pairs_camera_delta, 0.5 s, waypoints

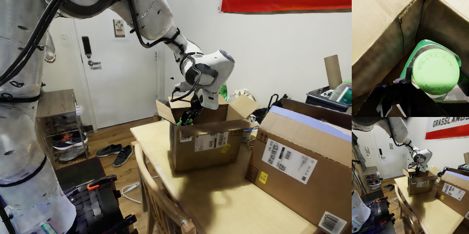R 51 25 825, -36 67 65, 61 -36 71, 58. Camera 602, 3 -88 -48

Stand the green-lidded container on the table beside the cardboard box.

position x=-6 y=-35 z=-28 rotation rx=+0.3 ry=-0.9 rz=-0.3 grip=-40
